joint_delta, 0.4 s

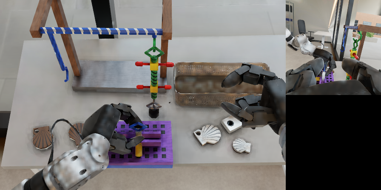R joints -15 -57 8 -20 61 29 -11, 314 -114 233, 3 100 8, 99 -4 13, 31, tips -21 79 124, -19 117 116, -53 60 56. L joints -27 35 -36 -31 -28 71 32, 297 41 94, 11 -71 -70, 99 10 5, 11, tips 1 73 125, 0 91 128, 42 40 58. Camera -3 -1 702, 55 5 -83, 6 -100 -2

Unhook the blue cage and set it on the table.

R500500500500500500500506t500500500i500500500m500500500 L525510465542530415497489t500500500i500500500
